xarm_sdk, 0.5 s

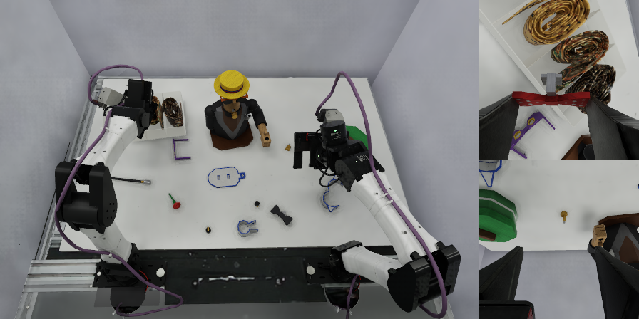R 292 -227 180, 71 7 -70, -7 100 4, 91. L 457 303 149, 62 41 -67, 78 -40 48, 69. Camera -170 17 962, 50 -3 -87, -2 -100 3
right.set_servo_cartesian([291.7, -226.5, 180.0, 177.1, 45.4, -178.1])
right.set_gripper_position(846)
left.set_servo_cartesian([456.8, 302.5, 149.0, 144.6, -34.7, 84.9])
left.set_gripper_position(639)

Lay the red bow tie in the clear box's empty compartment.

right.set_servo_cartesian([291.6, -226.5, 179.9, 177.1, 45.4, -178.1])
left.set_servo_cartesian([497.2, 372.3, 127.9, 147.0, -22.9, 94.9])
left.set_gripper_position(266)
